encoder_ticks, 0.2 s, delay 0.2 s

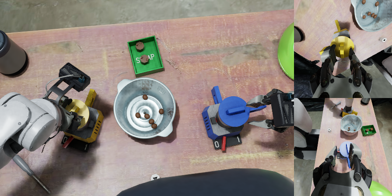R joints 43 -15 -72 -102 -56 -44 -31, 315 -235 250, 3 85 -53, 100 -2 2, 37. L joints 27 -29 -13 -116 20 14 -62, 367 205 193, 21 -18 -96, -64 -77 0, 37. Camera 194 27 1082, 22 -2 -98, -9 -100 0
2540,1872,1226,889,1416,1545,1691,37,2353,1721,1902,728,2273,2205,1339,37

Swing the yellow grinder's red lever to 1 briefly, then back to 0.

2616,1693,1026,889,2157,1454,2039,38,2328,1782,1871,659,2239,2212,1317,38
